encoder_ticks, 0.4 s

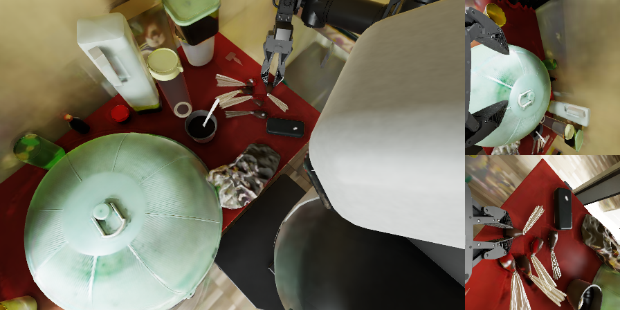R joints -46 -48 49 -57 -1 -38 94, 402 -311 20, -29 41 -86, 81 58 1, 19. L joints 24 25 71 -152 -5 76 -96, 268 447 287, 75 -31 -58, -38 -93 1, 92. Camera 143 135 743, 22 -22 -95, -71 -71 0
1528,1500,2607,1398,2038,1617,3113,19,2318,2337,2861,324,1986,2915,954,92

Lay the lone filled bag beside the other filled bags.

1521,1500,2615,1407,2037,1612,3112,7,2318,2337,2861,324,1986,2915,954,92
